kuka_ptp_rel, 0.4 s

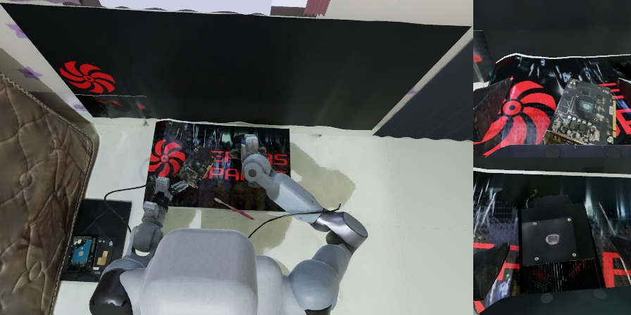R joints -27 59 -26 104 95 -38 67, 546 -70 59, 58 10 -81, 15 -99 -1, 101. L joints 101 -74 -31 -128 -14 15 0, 422 205 134, 95 -14 -27, -14 -99 2, 101. Camera 54 -39 1216, 36 1 -93, 5 -100 1

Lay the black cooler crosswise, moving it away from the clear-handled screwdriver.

R: PTP_REL {A1 5.42, A2 -0.08, A3 -5.58, A4 -2.95, A5 4.51, A6 2.85, A7 0.03}
